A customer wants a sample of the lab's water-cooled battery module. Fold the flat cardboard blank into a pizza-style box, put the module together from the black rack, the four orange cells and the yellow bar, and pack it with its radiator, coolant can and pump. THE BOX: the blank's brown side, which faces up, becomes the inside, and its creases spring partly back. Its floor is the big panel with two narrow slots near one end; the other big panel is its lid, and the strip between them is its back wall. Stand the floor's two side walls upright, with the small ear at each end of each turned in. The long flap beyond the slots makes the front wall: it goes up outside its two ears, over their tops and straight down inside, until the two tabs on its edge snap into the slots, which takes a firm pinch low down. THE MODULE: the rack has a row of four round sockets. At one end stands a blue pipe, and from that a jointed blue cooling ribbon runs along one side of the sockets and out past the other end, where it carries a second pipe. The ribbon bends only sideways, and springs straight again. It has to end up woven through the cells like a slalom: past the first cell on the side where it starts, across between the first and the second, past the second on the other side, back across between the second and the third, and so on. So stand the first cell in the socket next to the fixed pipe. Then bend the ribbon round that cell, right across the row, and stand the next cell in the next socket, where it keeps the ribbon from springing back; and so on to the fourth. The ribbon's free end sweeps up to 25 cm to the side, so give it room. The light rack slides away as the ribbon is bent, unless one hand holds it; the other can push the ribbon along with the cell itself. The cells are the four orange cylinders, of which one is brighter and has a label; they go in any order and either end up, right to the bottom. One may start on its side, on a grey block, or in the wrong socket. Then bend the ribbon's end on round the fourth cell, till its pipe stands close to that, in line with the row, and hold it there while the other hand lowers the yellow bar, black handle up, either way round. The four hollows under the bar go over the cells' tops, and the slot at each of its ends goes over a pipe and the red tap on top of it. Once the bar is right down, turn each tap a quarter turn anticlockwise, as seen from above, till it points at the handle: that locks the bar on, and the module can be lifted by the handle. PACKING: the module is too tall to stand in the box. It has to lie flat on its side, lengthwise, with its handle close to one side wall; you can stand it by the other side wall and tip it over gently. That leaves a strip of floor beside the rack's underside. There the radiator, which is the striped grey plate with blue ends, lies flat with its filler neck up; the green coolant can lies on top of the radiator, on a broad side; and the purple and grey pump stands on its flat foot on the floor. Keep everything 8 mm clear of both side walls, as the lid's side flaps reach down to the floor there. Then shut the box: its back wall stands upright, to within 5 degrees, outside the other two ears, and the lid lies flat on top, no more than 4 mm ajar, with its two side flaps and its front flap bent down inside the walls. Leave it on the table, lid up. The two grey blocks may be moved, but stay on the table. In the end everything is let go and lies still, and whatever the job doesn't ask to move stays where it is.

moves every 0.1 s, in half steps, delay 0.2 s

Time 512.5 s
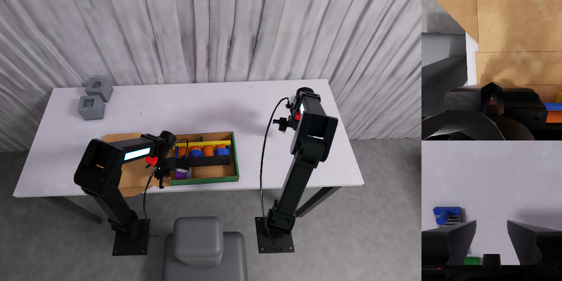C560 R582727389505600508402503521044 L448740344498600500495500600000

R580508507508506498500 L506430528508500493500
R556504507506504498500 L507454522506500492500
R552504509506502498506 L505478546504500492500
R560506510508502500506 L503490574504502492500
